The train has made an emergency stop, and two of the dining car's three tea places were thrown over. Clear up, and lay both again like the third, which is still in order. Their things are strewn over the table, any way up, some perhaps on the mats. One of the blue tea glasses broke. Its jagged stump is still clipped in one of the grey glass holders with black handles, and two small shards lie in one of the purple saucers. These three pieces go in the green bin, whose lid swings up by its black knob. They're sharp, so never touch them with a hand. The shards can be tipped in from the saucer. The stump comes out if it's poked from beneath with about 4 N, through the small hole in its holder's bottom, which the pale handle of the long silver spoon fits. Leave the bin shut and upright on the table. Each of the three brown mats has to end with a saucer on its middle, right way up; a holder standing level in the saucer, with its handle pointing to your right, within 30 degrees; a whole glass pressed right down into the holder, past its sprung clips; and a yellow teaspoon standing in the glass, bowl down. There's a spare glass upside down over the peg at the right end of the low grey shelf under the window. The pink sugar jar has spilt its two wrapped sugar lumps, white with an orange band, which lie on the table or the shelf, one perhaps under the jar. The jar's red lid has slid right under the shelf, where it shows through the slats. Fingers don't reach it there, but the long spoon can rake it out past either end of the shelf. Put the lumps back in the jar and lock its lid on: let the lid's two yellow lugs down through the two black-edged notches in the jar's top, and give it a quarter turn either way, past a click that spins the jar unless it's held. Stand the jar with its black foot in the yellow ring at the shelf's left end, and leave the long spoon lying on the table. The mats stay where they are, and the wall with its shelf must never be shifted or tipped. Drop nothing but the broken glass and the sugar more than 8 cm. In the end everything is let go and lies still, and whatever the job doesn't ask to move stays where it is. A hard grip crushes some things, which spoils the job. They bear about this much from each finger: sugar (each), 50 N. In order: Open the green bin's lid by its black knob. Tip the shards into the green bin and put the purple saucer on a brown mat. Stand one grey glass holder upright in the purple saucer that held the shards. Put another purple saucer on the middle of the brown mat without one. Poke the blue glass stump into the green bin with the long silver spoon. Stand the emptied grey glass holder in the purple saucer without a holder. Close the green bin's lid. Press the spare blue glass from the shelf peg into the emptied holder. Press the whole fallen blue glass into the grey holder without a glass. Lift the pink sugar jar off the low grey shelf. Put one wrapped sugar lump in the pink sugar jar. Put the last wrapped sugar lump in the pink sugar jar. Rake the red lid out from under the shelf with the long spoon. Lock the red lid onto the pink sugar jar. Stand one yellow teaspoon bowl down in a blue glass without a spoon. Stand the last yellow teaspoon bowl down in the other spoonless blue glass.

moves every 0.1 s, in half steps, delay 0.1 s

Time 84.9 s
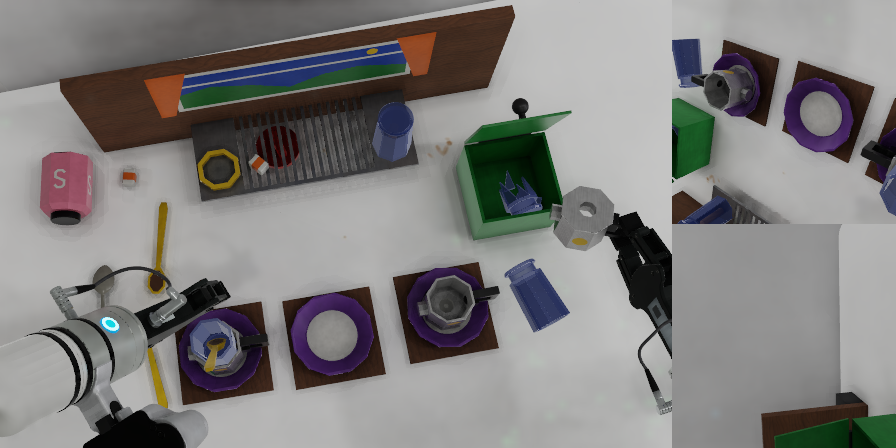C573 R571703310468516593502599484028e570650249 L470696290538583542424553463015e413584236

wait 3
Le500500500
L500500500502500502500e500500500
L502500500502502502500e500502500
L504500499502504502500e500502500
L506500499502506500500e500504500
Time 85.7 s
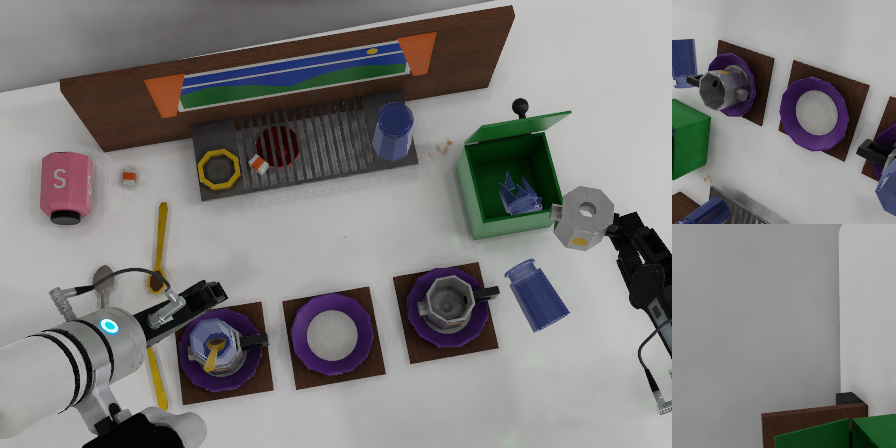C573 R571703310468516593502599484028e570650249 L470696290537583542423552464015e413584236

L504502499504508503500e500504500
L506504499505510505500e500506502
L506504499507512505500e500506502
L509504498505514505500e500506502
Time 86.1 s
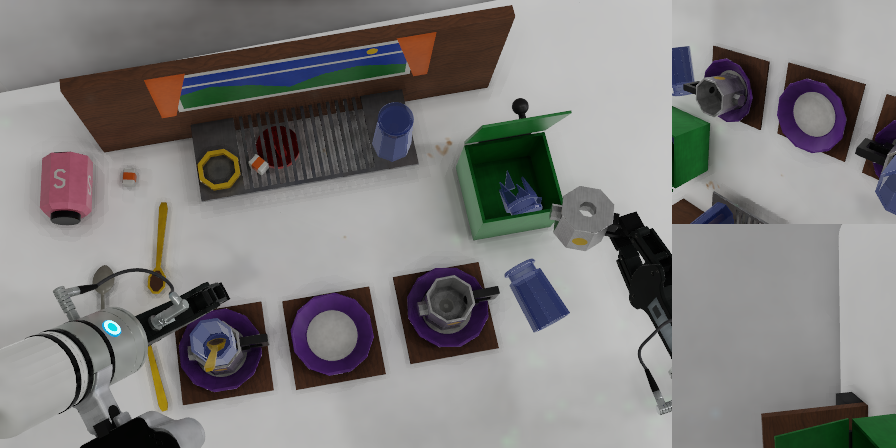C573 R571703310468516593502599484028e570650249 L470696290537583542420552469015e412585236

L509504498507516507500e500506502
L509504498507514505500e500508502
L509504496507514505500e498508500
L509504496509518508500e500508502
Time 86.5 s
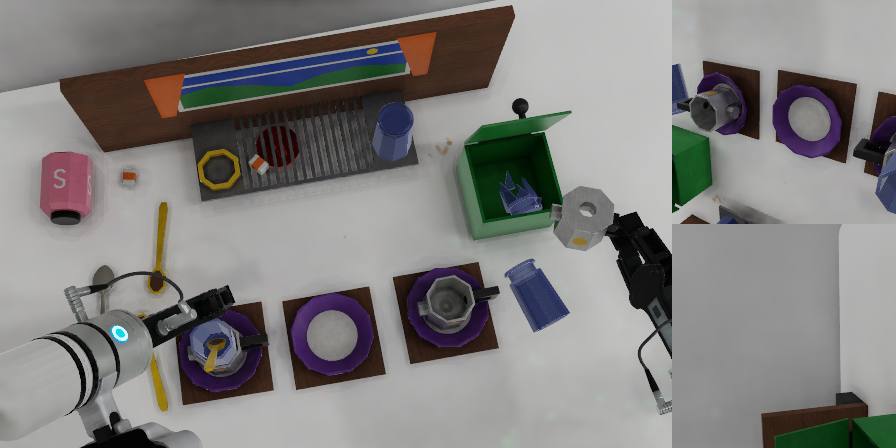C573 R571703310468516593502599484028e570650249 L471697290538582542415550480015e412586236

L511504498509520508500e500510502
L511506498511520508500e498510502
L511506498509518508500e498512500
L511506496510522510500e498512502
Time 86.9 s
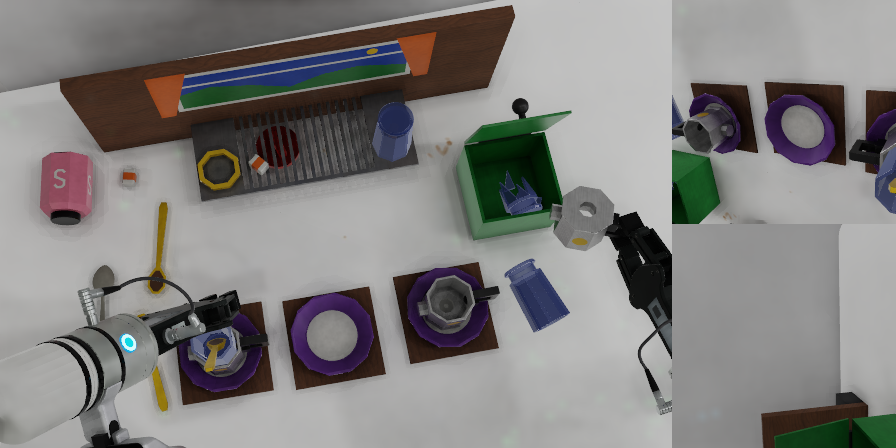C573 R571703310468516593502599484028e570650249 L473698289540582542411545496015e412588236

L513504498511520508500e498512500
L511506496512524510500e498512500
L513506496512526510500e500512502
L513506496512524510500e498514500
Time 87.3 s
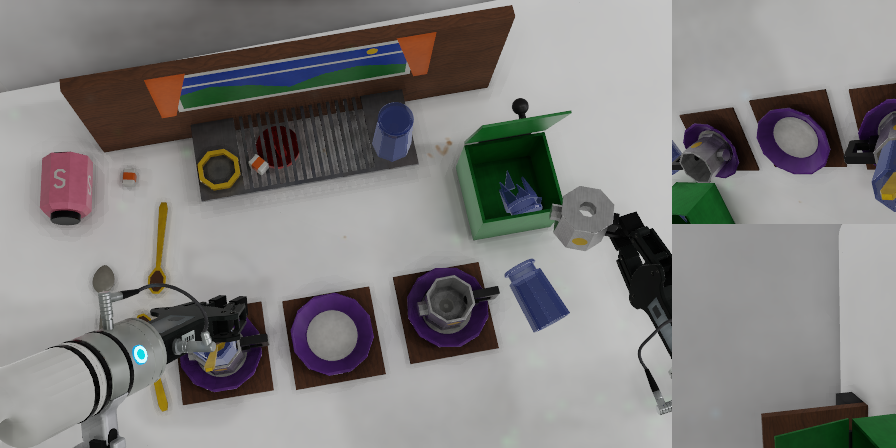C573 R571703310468516593502599484028e570650249 L475699289541581542409538515015e411590236

L514506499514524511500e498514500
L515506497514526511500e498514500
L515506495516530511500e498514500
L515506495514526511500e498514500
